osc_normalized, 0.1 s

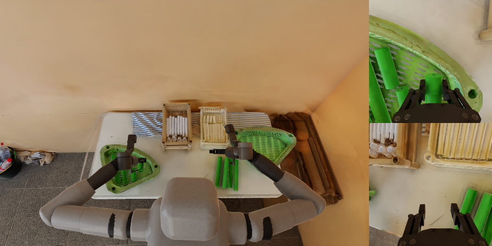R 394 -150 164, 36 37 -85, 15 -93 -34, 43. L 367 261 76, 36 -11 -93, 6 -99 14, 26. Camera -87 22 1259, 52 0 -86, 1 -100 1

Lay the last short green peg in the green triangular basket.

[0.003, -0.003, 0.001, -0.001, -0.001, -0.004, -0.20, -0.005, 0.021, -0.036, 0.054, 0.006, 0.025, 0.81]
